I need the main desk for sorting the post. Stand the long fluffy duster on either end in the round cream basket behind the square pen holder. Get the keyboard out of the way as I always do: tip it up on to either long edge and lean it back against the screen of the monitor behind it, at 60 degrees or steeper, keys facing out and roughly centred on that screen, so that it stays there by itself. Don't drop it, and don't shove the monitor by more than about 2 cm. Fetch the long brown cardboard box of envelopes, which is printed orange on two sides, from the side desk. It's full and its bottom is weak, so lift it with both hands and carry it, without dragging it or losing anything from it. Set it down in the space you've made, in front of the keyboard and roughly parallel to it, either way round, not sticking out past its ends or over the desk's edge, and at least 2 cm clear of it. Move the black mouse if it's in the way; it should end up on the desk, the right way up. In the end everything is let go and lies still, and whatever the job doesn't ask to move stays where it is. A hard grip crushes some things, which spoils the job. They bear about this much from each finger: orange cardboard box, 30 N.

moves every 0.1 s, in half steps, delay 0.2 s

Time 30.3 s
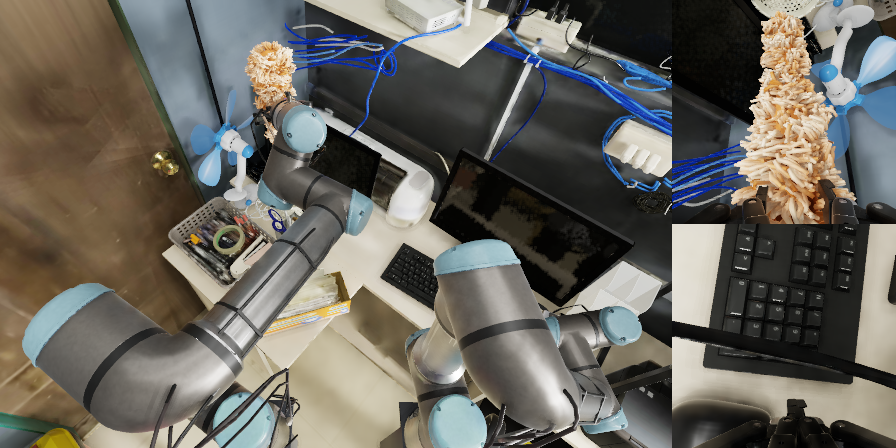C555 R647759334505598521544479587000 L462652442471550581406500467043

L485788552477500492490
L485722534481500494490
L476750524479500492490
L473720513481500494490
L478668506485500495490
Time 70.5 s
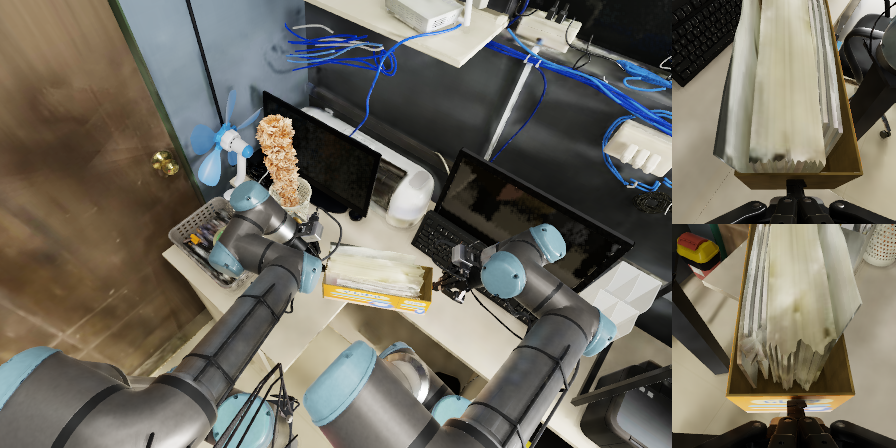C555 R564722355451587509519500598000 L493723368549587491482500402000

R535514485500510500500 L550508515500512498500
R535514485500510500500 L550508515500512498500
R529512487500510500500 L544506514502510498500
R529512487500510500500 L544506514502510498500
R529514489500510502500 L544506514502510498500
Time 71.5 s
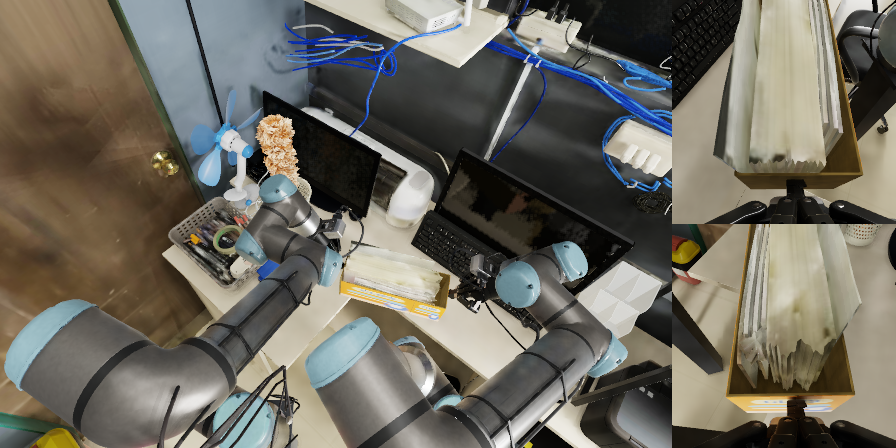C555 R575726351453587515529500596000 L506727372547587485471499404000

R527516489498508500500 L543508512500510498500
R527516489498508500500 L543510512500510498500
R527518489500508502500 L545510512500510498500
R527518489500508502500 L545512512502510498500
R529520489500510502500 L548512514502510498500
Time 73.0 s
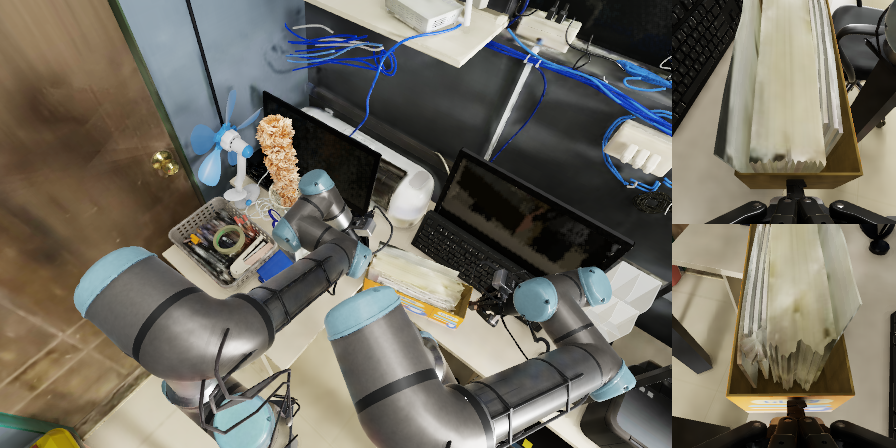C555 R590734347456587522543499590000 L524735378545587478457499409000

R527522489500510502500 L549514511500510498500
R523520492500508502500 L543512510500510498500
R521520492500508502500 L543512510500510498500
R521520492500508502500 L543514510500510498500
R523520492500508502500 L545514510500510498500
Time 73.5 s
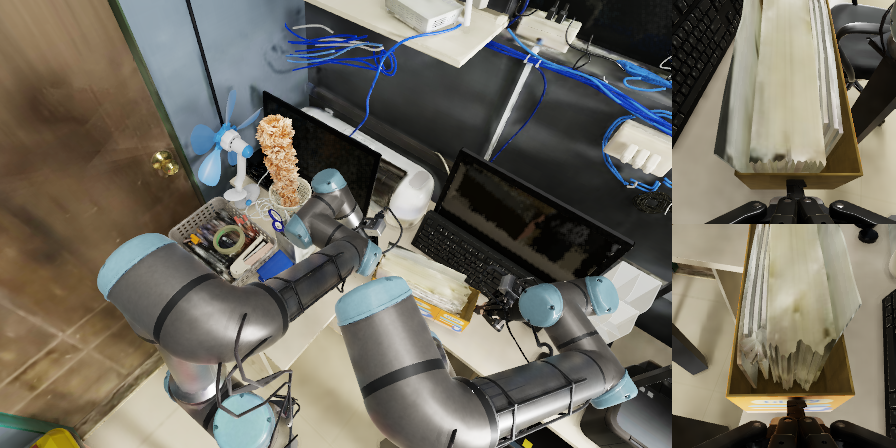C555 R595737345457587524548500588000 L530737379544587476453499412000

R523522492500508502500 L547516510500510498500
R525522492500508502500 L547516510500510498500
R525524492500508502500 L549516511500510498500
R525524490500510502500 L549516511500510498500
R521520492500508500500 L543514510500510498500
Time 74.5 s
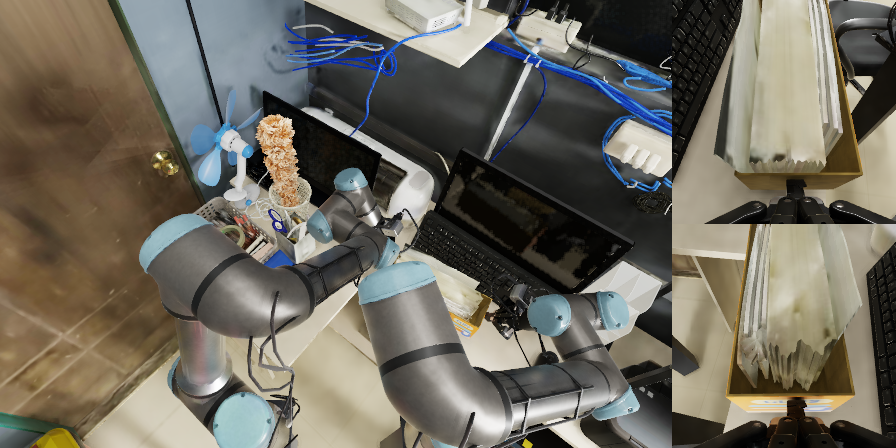C555 R603742343459587528555499583000 L542743383541587472445500417000

R523524492500510502500 L547518510500510498500
R523524492500510502500 L547518510500510498500
R520522494500508502500 L543516508500508498500
R518520494500508502500 L543514506500508498500
R518520494500508502500 L541514506500508498500
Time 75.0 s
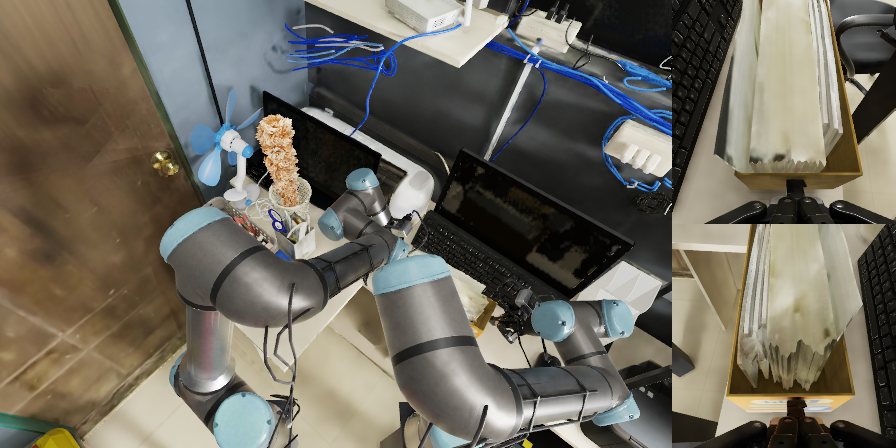C555 R607746342460587530559500581000 L548747384540587470441499419000

R516520494500508502500 L541514506500508498500
R516518496500508502500 L539512506500508498500
R514518497500506502500 L537512507500508498500
R512516497 L535510505500506498500
R510516497500506502500 L532510503500506498500
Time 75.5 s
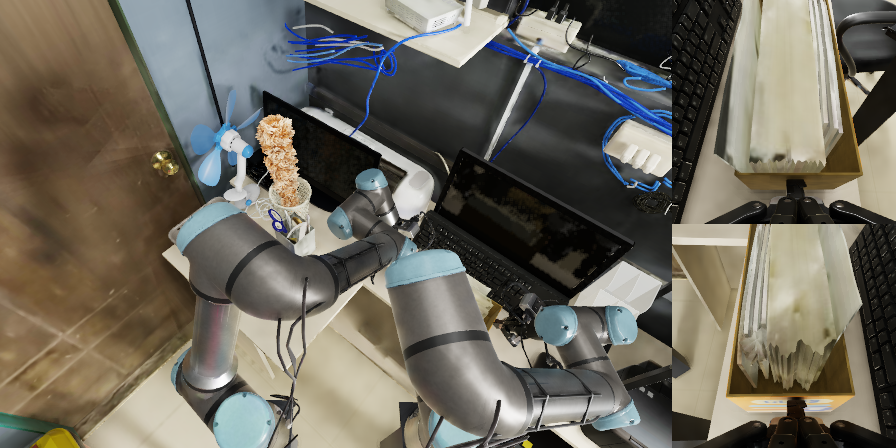C555 R611749341462587531563500578000 L554750386539587469438500422000

R510514497 L528508503
R508512497 L526506502500506498500
R506512497 L524506502
R506510499500504502500 L524504502
R504510500 L522504502
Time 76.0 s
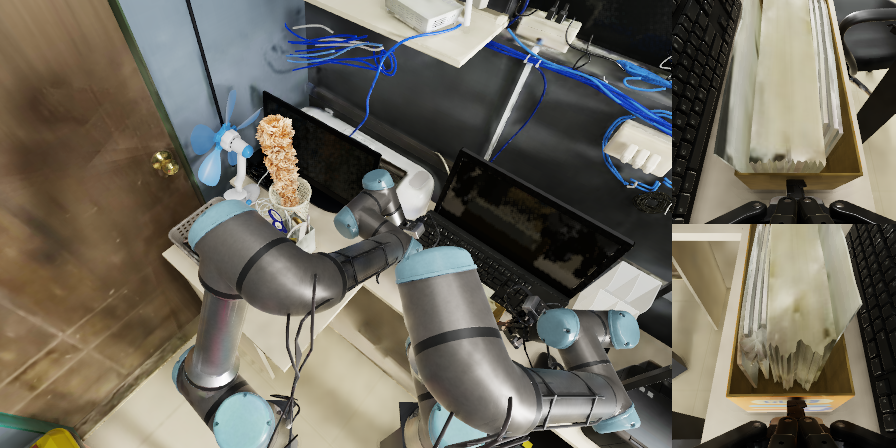C555 R613751340462587532564500577000 L557751386538587468436500423000

R502508500 L520502500498504500500
R502508500 L518502500
R500506500500502502500 L516502500
R500506500 L514500499
R498506500 L512502499
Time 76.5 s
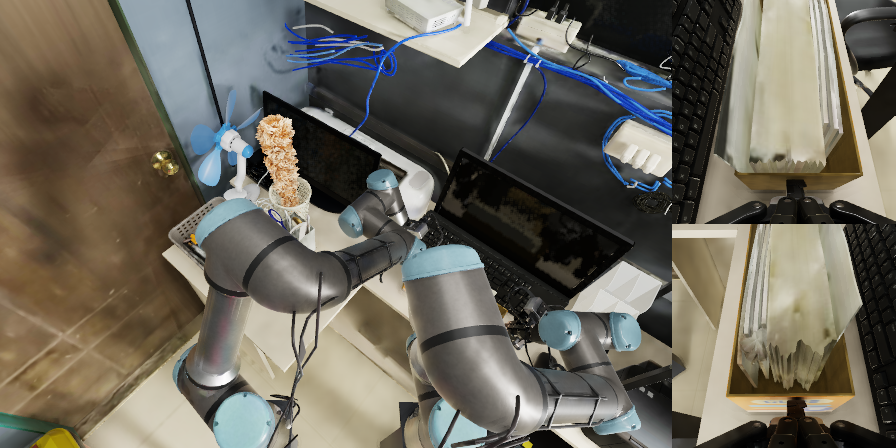C555 R615752340463587532565500576000 L559752387537587468435499424000

R496508500 L510502497
R494508501 L508504497
R494510501 L508504497
R494510501 L506504497
R492510501 L506504497
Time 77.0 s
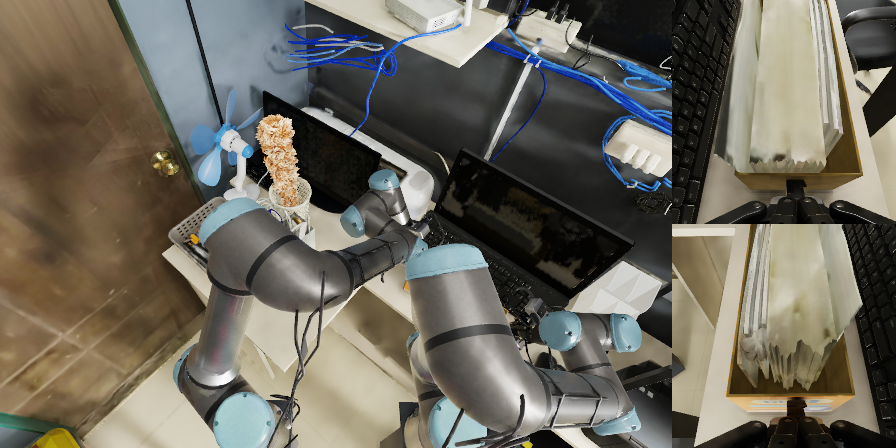C555 R615753340463587532566500576000 L560753387537587467435499424000

R492510501 L506506497
R492510501 L506506497
R492510501 L506506497
R492510501 L504506498
R492510501 L504506496
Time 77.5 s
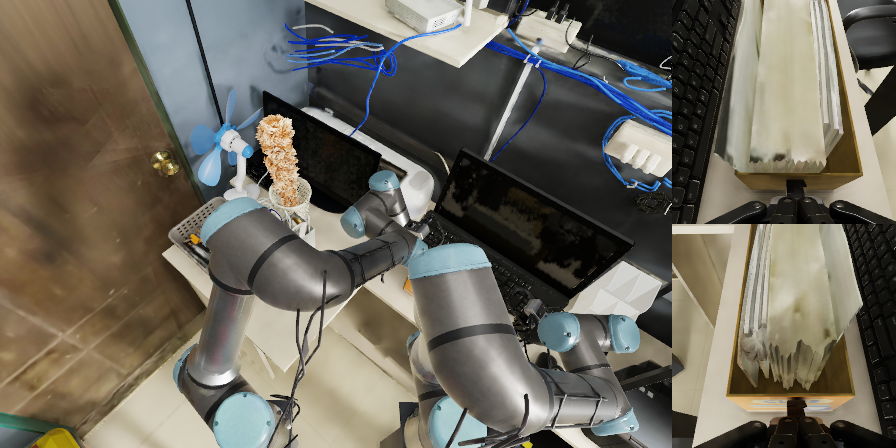C555 R615754340463587532566500575000 L560754387537587467435499424000

R492508501 L504504496
R492506501 L504502496
R492504501 L504500496
R492502501 L504500496
R492502503 L504500496
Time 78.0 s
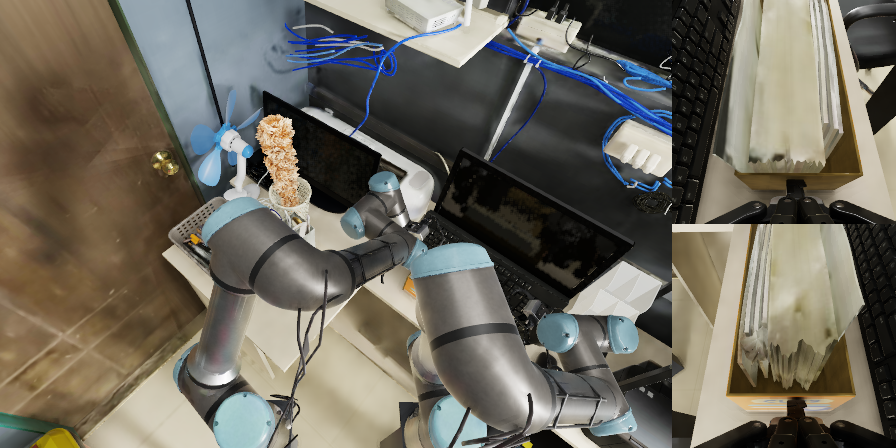C555 R615755340463587532566500575000 L560755387537587467435499424000

R492502503 L504500496
R492502501 L504500496
R492502501 L504500496
R498500496 L498498502
R505500491 L493498507
R511484487500500502535 L487482511500502498535
R516468482500500502535 L481466516500502498535
R522436480500500498540 L476434522502502500540
R524410478498500496540 L476404524504500502540
R522386478495500494540 L476382524504500504540
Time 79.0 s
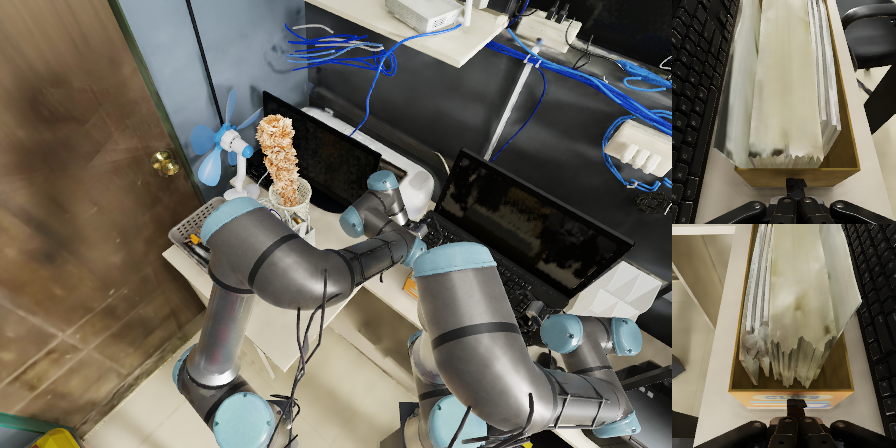C555 R616753338462586533566501575011 L559753388537587467434499425015

R522372478493500493540 L476366522507500507540
R515398485495500494540 L482392518507500505540
R509428489495500494540 L487422511504500504540
R503458494498500496539 L493452507504500502534
R502478496498500498525 L494474505502500500519
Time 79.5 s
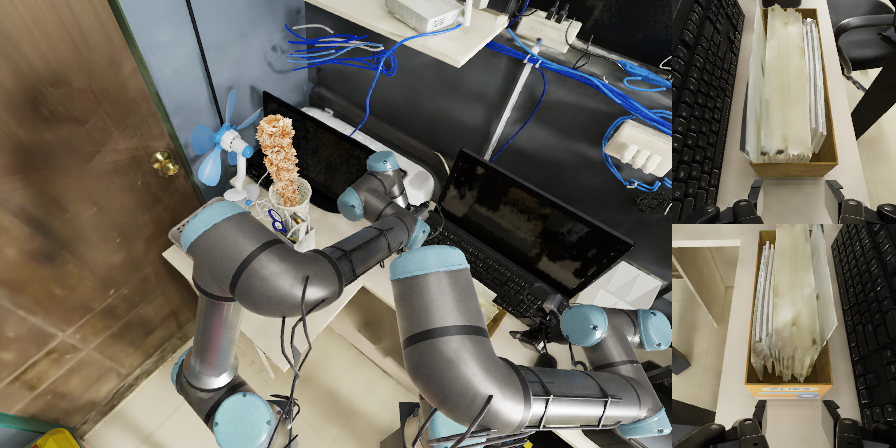C555 R620737335464588531566500575062 L556737391535588469434499425069

R500488498500500500512 L496484504502500500508
R500494498500500500508 L498490502500500500507
L498494502
L500496502
hold
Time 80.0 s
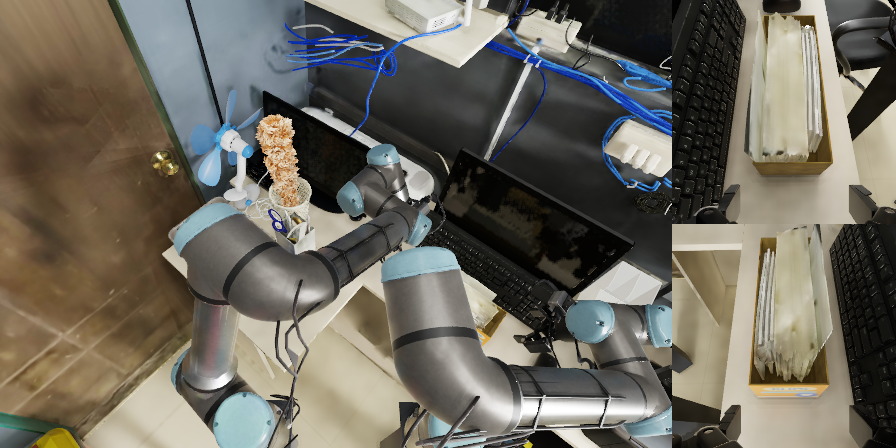C555 R620734335465589530566500575087 L555734391535589469434500425087

hold
hold
hold
hold
hold
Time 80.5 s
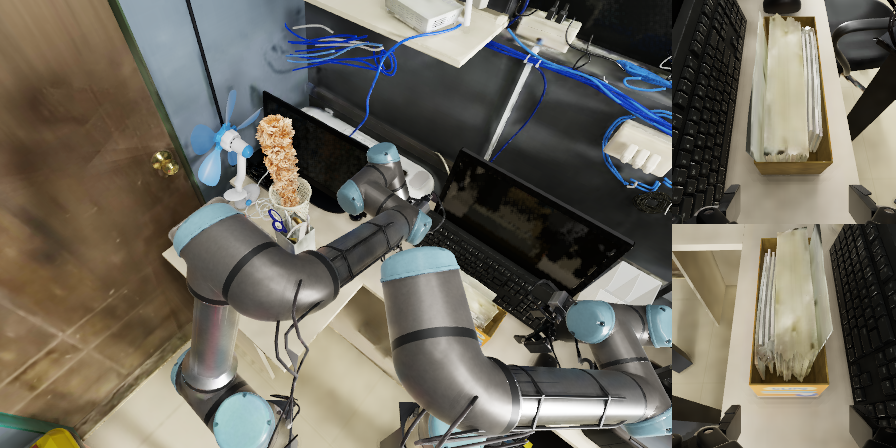C555 R620734335465589530566500575087 L555734392535589469434500425087

hold
hold
hold
hold
hold
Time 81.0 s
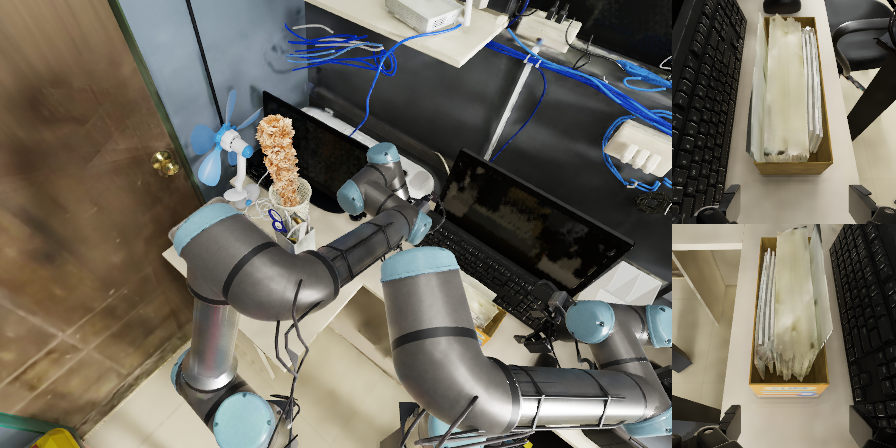C555 R620734335465589530566500575087 L555734392535589469434500425087

hold
hold
hold
hold
hold
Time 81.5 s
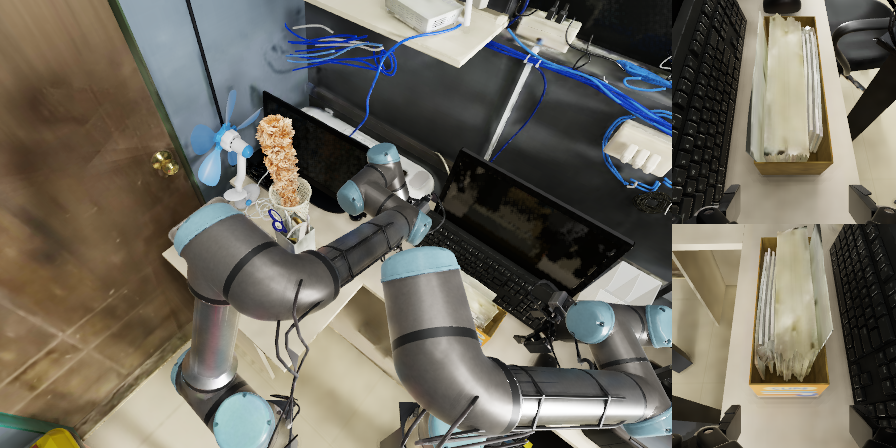C555 R620734335465589530566500575087 L555734392535589469434500425087

done
